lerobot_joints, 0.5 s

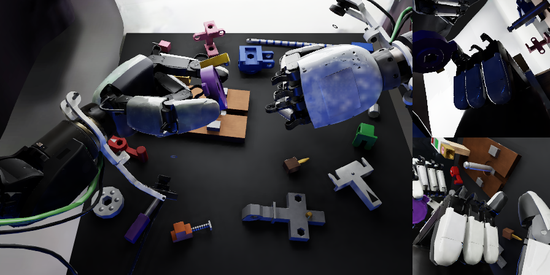R joints -27 -75 95 -92 70 -56, 481 -86 66, 22 21 -95, 37 -92 -12, 16, tips 40 93 66, 43 51 71, 23 74 5, 38 72 -9, 49 71 -26. L joints 52 -66 67 -12 -52 -21, 408 34 157, -4 -82 57, 94 -21 -25, 52, tips 32 -110 76, 33 -32 79, 17 -76 7, 31 -76 -4, 42 -80 -24. Camera 138 46 463, 56 0 -83, -4 -100 -3
{"right_j1.pos": -27.5, "right_j2.pos": -74.7, "right_j3.pos": 94.7, "right_j4.pos": -91.6, "right_j5.pos": 70.1, "right_j6.pos": -55.8, "right_grip.pos": 18, "right_thumb_x.pos": 40.5, "right_thumb_y.pos": 92.9, "right_thumb_z.pos": 65.9, "right_index_x.pos": 42.9, "right_index_y.pos": 50.9, "right_index_z.pos": 70.6, "right_middle_x.pos": 23.0, "right_middle_y.pos": 74.3, "right_middle_z.pos": 4.5, "right_ring_x.pos": 38.0, "right_ring_y.pos": 71.8, "right_ring_z.pos": -9.5, "right_little_x.pos": 49.3, "right_little_y.pos": 70.5, "right_little_z.pos": -26.0, "left_j1.pos": 51.8, "left_j2.pos": -66.4, "left_j3.pos": 67.3, "left_j4.pos": -11.5, "left_j5.pos": -52.5, "left_j6.pos": -21.4, "left_grip.pos": 56, "left_thumb_x.pos": 32.3, "left_thumb_y.pos": -110.3, "left_thumb_z.pos": 76.2, "left_index_x.pos": 33.2, "left_index_y.pos": -32.1, "left_index_z.pos": 78.9, "left_middle_x.pos": 17.2, "left_middle_y.pos": -76.4, "left_middle_z.pos": 7.4, "left_ring_x.pos": 31.0, "left_ring_y.pos": -75.6, "left_ring_z.pos": -3.8, "left_little_x.pos": 42.3, "left_little_y.pos": -79.5, "left_little_z.pos": -24.2}

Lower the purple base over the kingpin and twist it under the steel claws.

{"right_j1.pos": -27.4, "right_j2.pos": -74.9, "right_j3.pos": 94.6, "right_j4.pos": -91.6, "right_j5.pos": 69.9, "right_j6.pos": -55.7, "right_grip.pos": 23, "right_thumb_x.pos": 40.5, "right_thumb_y.pos": 92.3, "right_thumb_z.pos": 65.7, "right_index_x.pos": 42.8, "right_index_y.pos": 51.0, "right_index_z.pos": 70.6, "right_middle_x.pos": 23.0, "right_middle_y.pos": 74.3, "right_middle_z.pos": 4.5, "right_ring_x.pos": 38.0, "right_ring_y.pos": 71.8, "right_ring_z.pos": -9.5, "right_little_x.pos": 49.3, "right_little_y.pos": 70.5, "right_little_z.pos": -26.0, "left_j1.pos": 53.6, "left_j2.pos": -70.2, "left_j3.pos": 62.2, "left_j4.pos": -25.7, "left_j5.pos": -56.0, "left_j6.pos": -27.0, "left_grip.pos": 8, "left_thumb_x.pos": 32.3, "left_thumb_y.pos": -110.4, "left_thumb_z.pos": 76.2, "left_index_x.pos": 33.2, "left_index_y.pos": -32.1, "left_index_z.pos": 78.9, "left_middle_x.pos": 17.2, "left_middle_y.pos": -76.4, "left_middle_z.pos": 7.4, "left_ring_x.pos": 31.0, "left_ring_y.pos": -75.6, "left_ring_z.pos": -3.8, "left_little_x.pos": 42.3, "left_little_y.pos": -79.5, "left_little_z.pos": -24.2}
